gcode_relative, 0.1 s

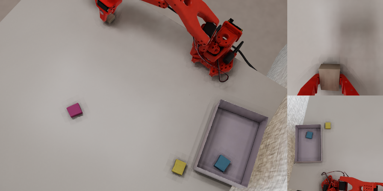R 70 -281 18, 10 -11 -99, -100 -2 -9, 23. Camera 358 96 766, -23 -20 -95, -66 75 0

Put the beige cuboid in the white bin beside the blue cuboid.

G91 G1 X3.4 Y14.6 Z6.5 A0.5 B0.1 C1.0 S12.5
